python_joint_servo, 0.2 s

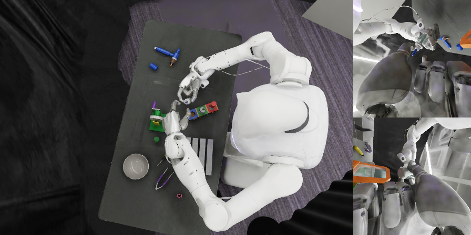R joints 22 -45 54 88 -60 25 28, 382 -103 174, -24 97 5, -93 -24 27, 26, tips -50 -72 198, -49 -107 196, -28 -72 101, -7 -73 95, 13 -82 86. L joints 81 -42 -2 94 -64 4 14, 404 -54 222, -34 -77 -54, 90 -44 6, 39, tips -50 66 197, -48 115 197, -26 75 101, -7 77 96, 12 80 85. Camera 393 244 1402, 3 -20 -98, -99 -14 0
right.servo_j([0.380, -0.789, 0.943, 1.533, -1.054, 0.444, 0.491])
right.gripper.move(0.026)
right.move_thumb(-0.050, -0.072, 0.198)
right.move_index(-0.049, -0.107, 0.196)
right.move_middle(-0.028, -0.072, 0.101)
right.move_ring(-0.007, -0.073, 0.095)
right.move_little(0.013, -0.082, 0.086)
left.servo_j([1.419, -0.740, -0.035, 1.647, -1.117, 0.070, 0.237])
left.gripper.move(0.039)
left.move_thumb(-0.050, 0.066, 0.197)
left.move_index(-0.048, 0.115, 0.197)
left.move_middle(-0.026, 0.075, 0.101)
left.move_ring(-0.007, 0.077, 0.096)
left.move_little(0.012, 0.080, 0.085)

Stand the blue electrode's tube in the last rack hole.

right.gripper.move(0.012)
right.move_thumb(-0.050, -0.071, 0.198)
left.servo_j([1.415, -0.726, -0.038, 1.647, -1.119, 0.058, 0.230])
left.gripper.move(0.042)
left.move_thumb(-0.050, 0.067, 0.196)
